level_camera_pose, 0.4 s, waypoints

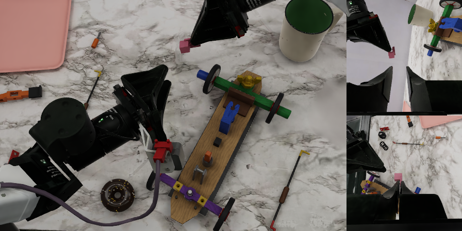R 15 466 360, -88 46 -6, 5 23 97, 3. L -39 498 288, 83 7 56, 13 94 -31, 28. Camera 697, -5 91 41, 100 5 0
R504617340412546494505523597003 L490624322583507556513594469028

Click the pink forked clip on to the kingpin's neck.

R504613337410543489499524597000 L493616323585496553519596477028
